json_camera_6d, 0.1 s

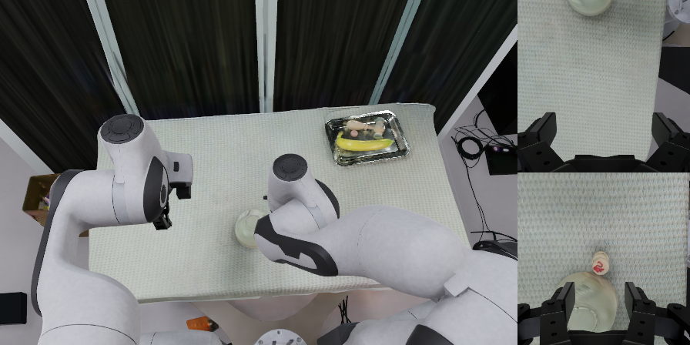R 67 137 1065, 2 45 89, -4 89 -45, 45. L -215 79 920, 2 46 89, 8 88 -46, 85. Camera 1164, -2 -45 -89
{"right": {"position": [0.067, 0.137, 1.065], "rotation": [0.999, 0.033, -0.034, -0.045, 0.892, -0.450], "gripper": 0.045}, "left": {"position": [-0.215, 0.079, 0.920], "rotation": [0.997, -0.080, 0.023, 0.082, 0.883, -0.461], "gripper": 0.085}}

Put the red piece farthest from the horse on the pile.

{"done": true}
